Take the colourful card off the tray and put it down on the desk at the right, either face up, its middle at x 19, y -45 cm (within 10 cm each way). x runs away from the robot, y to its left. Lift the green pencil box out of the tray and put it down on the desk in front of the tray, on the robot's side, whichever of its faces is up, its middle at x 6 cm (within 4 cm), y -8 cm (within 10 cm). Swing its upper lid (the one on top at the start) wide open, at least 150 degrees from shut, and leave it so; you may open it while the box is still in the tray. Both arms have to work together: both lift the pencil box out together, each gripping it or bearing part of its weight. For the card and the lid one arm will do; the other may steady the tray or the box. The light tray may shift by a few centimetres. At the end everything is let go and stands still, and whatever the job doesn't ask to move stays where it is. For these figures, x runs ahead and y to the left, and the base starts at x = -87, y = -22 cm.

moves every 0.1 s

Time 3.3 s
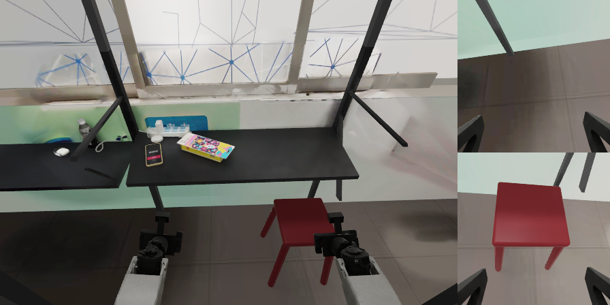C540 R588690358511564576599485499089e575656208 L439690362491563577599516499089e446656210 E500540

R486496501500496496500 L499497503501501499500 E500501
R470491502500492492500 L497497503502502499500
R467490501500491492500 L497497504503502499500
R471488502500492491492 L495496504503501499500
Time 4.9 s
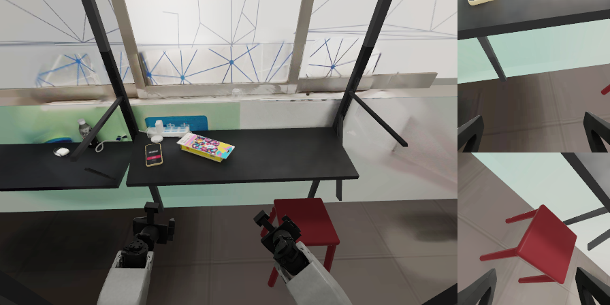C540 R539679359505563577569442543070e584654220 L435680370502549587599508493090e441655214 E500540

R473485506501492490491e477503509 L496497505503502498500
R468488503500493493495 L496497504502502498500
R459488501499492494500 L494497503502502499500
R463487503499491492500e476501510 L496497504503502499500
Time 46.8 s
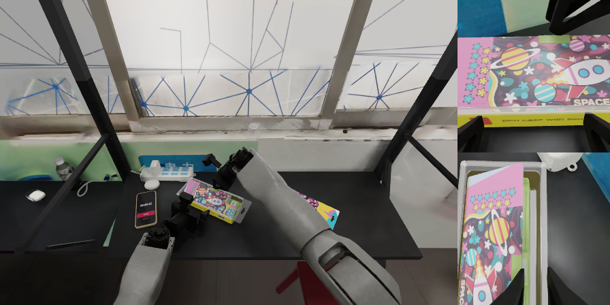C541 R485664397451583526545498589021e559620284 L471676380543537582589501454090e442649226 E500540

R492483486
R492484483
R494486485 L496500497
R497483489 L490501493
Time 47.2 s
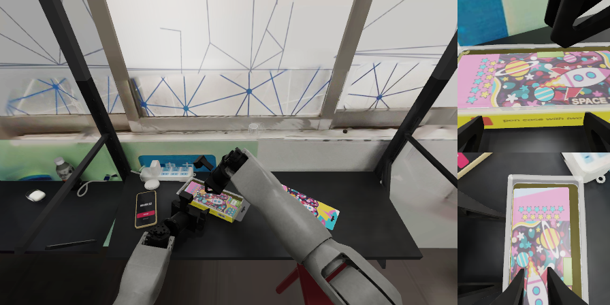C541 R478659386449583521542502591021e560624281 L471674381543536583589501454090e442649226 E500540

R497486488503501499500 L479499489
R497491486503501499500 L467497488
R497497487503502499500 L460496491498498501481
R498501489503502499500 L460494494498497501481
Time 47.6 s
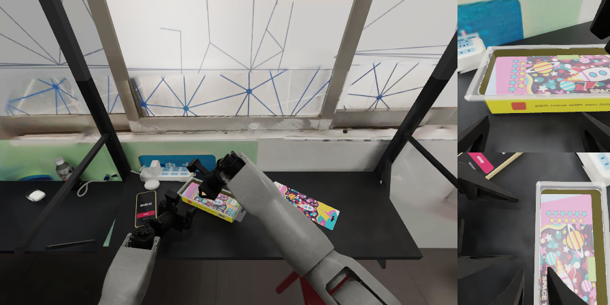C541 R474656378448583521542503591021e561628276 L459669379542535584589501455074e437649223 E500540

R500501494503502499500 L470495496498498501491
R501502496503502498500e486511484 L470500497497493501496
R497502495502502499500 L466504498495487501500
R494502494 L464504499494485501493
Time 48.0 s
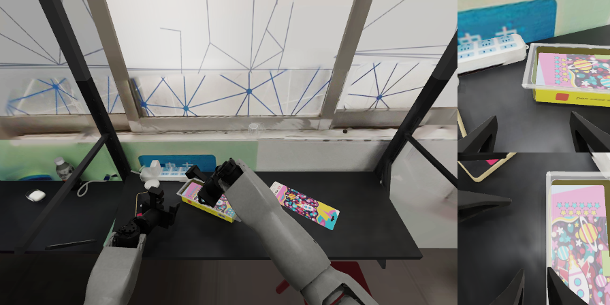C541 R473659373450584522542502591021e557632270 L444667379530538588595501468064e434648223 E500540

R497503494 L468502500494486502500
R518499505504502501516 L471494503494492504491
R536496515505502502516 L473487505494497506493
R542497519505502501509 L474484506495499506500
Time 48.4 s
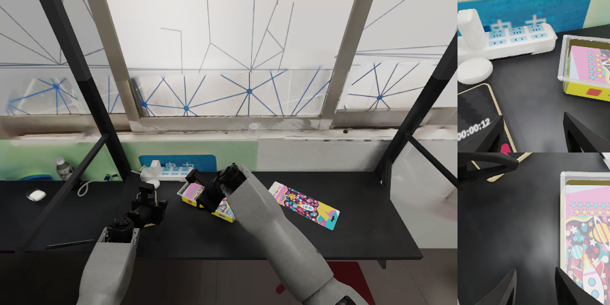C541 R476659371446581522541503591035e558635266 L434664380519546587597503477053e433647225 E500540

R545499522505503500513 L477479513495502509495
R542500521504502502512 L484479518493505511495
R528499516504502501507 L491486513495504507500
R518502516504502501500 L500489517497505506500
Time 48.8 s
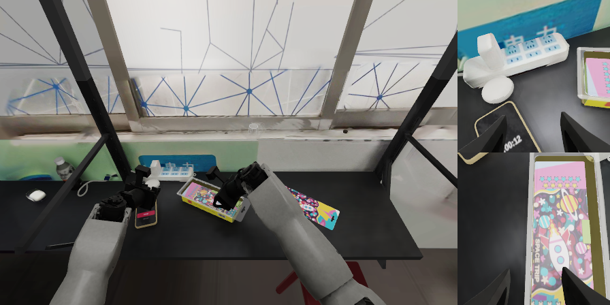C541 R489660375444579524542502591047e565636266 L430655387517552583595512472048e425643234 E500540

R513503517504502502500 L514499520496508506500
R511503516504502502500 L523504519494510506500
R511504516504502502500e494501498 L517495523496510507500
R511505517504502502500e493500499 L517494525495512509500
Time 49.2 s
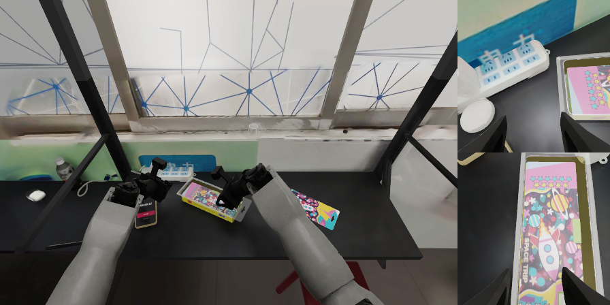C541 R491662378440576525541502591047e565636265 L441655395526559576588517457048e421638244 E500540

R508503514504502501500 L506496519496508508500
R505501511503502500500 L504496513497508507500
R506500512503502500500 L506502509495512508500
R507499512503502500500 L504508504493514511500
